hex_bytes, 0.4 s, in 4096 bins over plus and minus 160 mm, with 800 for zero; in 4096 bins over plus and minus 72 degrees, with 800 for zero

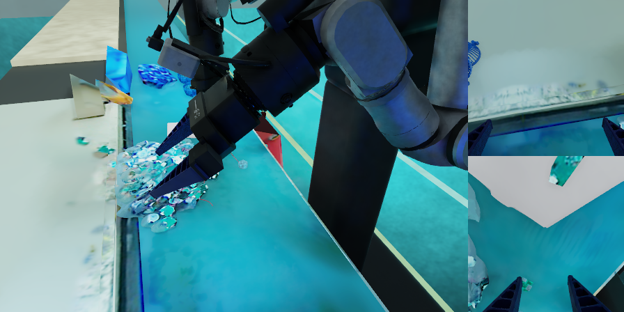R -49 398 880, 6 100 -7, 72 0 70, 42. L -98 244 368, -80 59 -14, -14 5 99, 103. Camera 481, 0 52 85, 100 0 0

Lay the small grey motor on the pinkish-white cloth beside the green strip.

3BD6588897B98564B97B1800800800800800800000
